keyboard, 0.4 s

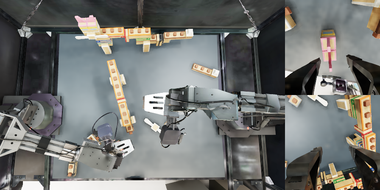R 64 596 36, -23 97 -2, -97 -22 4, 48. L -89 763 -152, 1 100 -1, 92 -1 40, 48. Camera 850, 2 99 11, 100 -2 0

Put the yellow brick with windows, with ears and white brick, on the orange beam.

L> f13 s1 z2
